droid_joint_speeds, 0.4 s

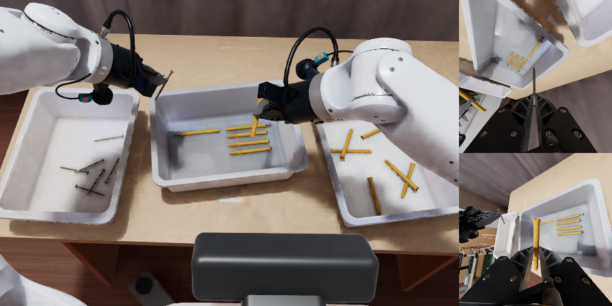R joints -39 -43 37 -109 146 33 -55, 444 -16 213, 30 61 -73, 7 -78 -62, 7. L joints -41 -55 77 -90 66 -3 30, 528 162 216, 38 -57 -73, 75 65 -11, 3. Camera -10 32 835, 51 1 -86, 1 -100 0

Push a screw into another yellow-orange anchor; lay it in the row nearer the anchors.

[-0.34, -0.27, -0.17, 0.33, -1.58, 0.24, 1.24, 1.00, 0.42, 0.03, -0.52, -0.02, -1.15, -0.13, -0.34, 1.00]
